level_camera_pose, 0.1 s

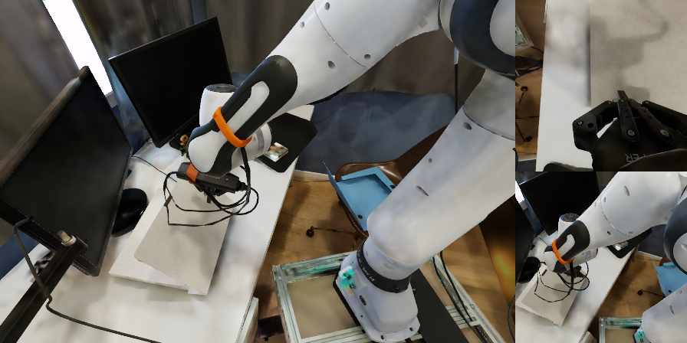R -147 557 406, -21 97 -12, -97 -19 16, 1. Camera 733, 0 73 68, 100 0 0
R463639351479597488403481516001

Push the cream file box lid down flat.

R452643352477597489404479516000
